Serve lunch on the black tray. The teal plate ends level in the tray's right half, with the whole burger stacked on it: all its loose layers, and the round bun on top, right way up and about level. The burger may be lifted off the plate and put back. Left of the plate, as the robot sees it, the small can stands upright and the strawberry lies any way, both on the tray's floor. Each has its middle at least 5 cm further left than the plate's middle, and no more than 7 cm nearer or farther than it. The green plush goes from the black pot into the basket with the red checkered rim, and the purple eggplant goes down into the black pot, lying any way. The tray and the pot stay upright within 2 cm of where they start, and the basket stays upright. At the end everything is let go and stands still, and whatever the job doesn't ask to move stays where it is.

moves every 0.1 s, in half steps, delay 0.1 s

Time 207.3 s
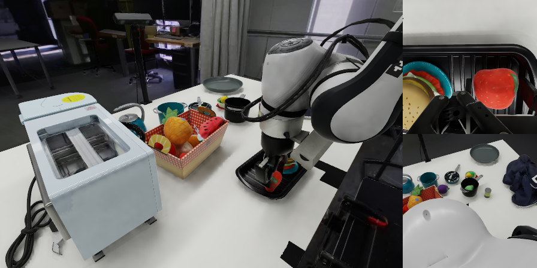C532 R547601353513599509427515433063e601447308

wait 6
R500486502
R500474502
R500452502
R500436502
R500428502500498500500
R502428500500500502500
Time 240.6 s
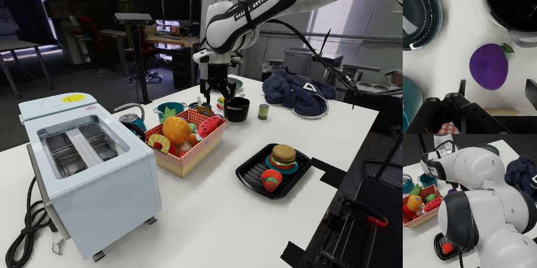C532 R514587440501600500586499450075e590485355

R496570504
R492574506
R490568507
R489560509
R489552509
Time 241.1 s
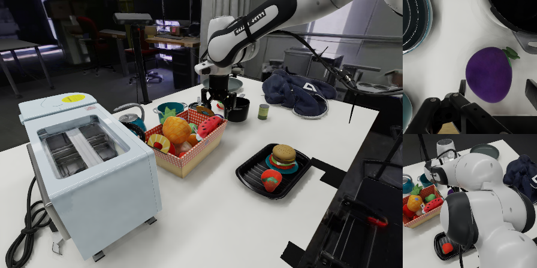C532 R514597439500600499586499450075e589488356

R489544511
R489536511
R489530511
R489524513
R491518514
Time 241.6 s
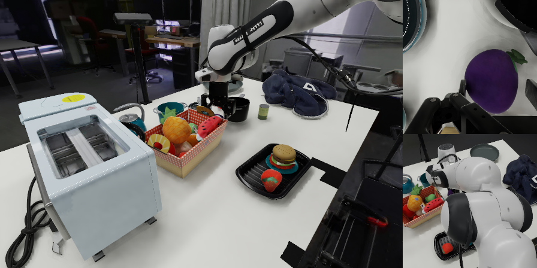C532 R514603438500600498586499449075e589490358

R491516514
R491514514
R491514514504500500460
R491514514504500500460
R491512512502500500460
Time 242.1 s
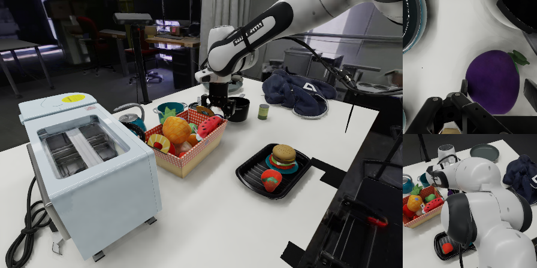C532 R514603439500600499586500450067e588491358

R491510510502502500460
R492506508500502500460
R494504506500502500460
R496504502500500500460
hold
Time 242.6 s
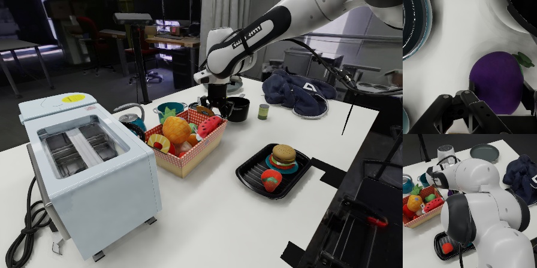C532 R513604440500600501586501449055e588492358

R500502496
R502502496
R502502496
R502502496
R502502496
R502502496
R502502496
R502502496
R502502496
R502502496
R502502496
R500490496
R500478496
R496452496
R494428498
R494404500
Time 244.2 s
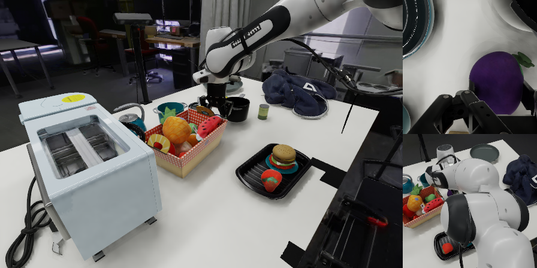C532 R512603440500600500586500450055e588492358

R498386502
R500378500502510500490
R502376496502518502490
R506386494502530502490
R508394494500540502490
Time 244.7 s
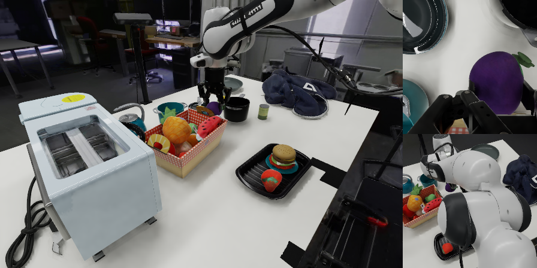C532 R510588441500600501584500446055e588488356

R522410503498548502490
R533420514498552500490
R558438535500556500490
R575452550500560500490
R585462559500562502490
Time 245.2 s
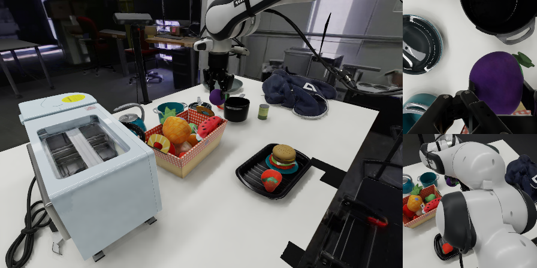C532 R515578444501600500564500423055e589484354

R589468563500564502490
R581474561500562502490
R571480556500562504490
R553500547500550504490
R540518540500540504490
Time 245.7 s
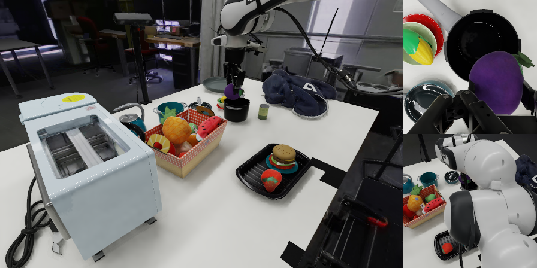C532 R531577456502600500530500405055e593485356

R524538529500524504490
R511552523500514504490
R499556518502508506490
R495556518504506506490
R493548518506504506490
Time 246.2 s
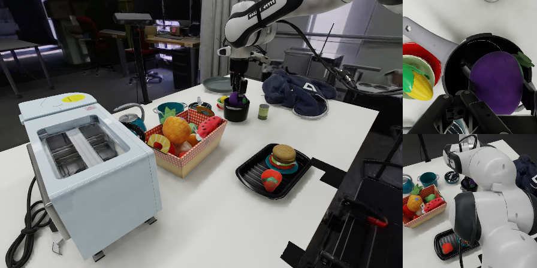C532 R536588458503600497518497402055e593490359

R495540518506504504490
R495528516506502504490
R495518516506502504490
R495506516506502504490
R497498518508502502490
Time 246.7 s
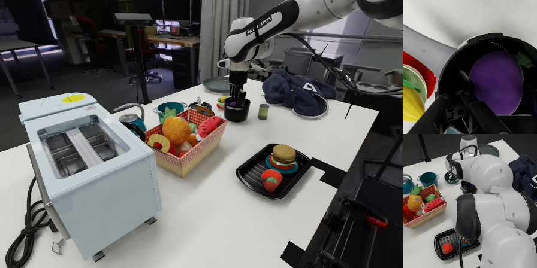C532 R536599458501600497517497402055e593495361

R497488518508502502490
R499486516506502502490
R499484514506502502490
R499484514506502502490
R499484514506502502490
R499484514506502502490
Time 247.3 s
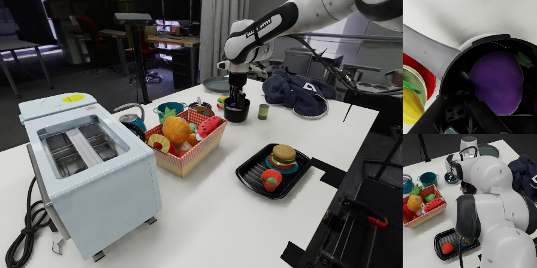C532 R536600459501600498517498402055e592496362

R499486512
R498486506
R500486502
R500488498
R502490496
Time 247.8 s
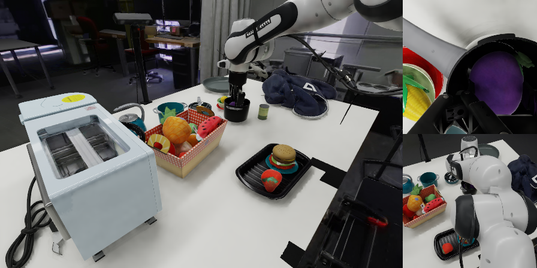C532 R535599461500600500516500401055e592495361

R502494496
R504500494
R504502492
R504504492
R504502492
R502502494
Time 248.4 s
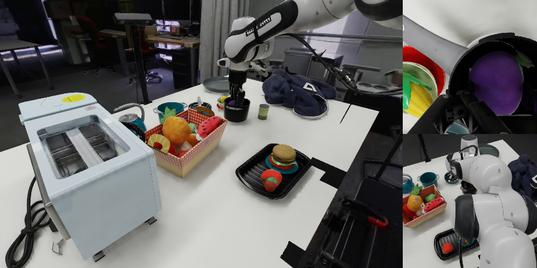C532 R535598461500600500516501401055e592495361

R502500496
R502498496
hold
hold
hold
